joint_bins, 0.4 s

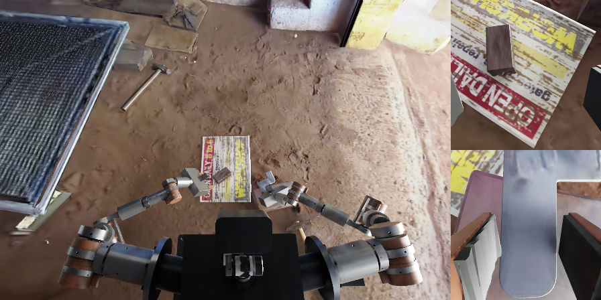R joints -74 67 42 -94 10 60 37, 415 -181 132, 47 22 -85, 44 -90 1, 36. L joints -98 -72 142 -101 -12 50 -9, 456 137 208, 35 -54 -76, -85 -53 -1, 72. Camera -118 30 1543, 50 1 -87, -1 -100 -1

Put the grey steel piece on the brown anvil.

120 99 110 104 131 127 160 0 128 128 128 128 128 128 128 255
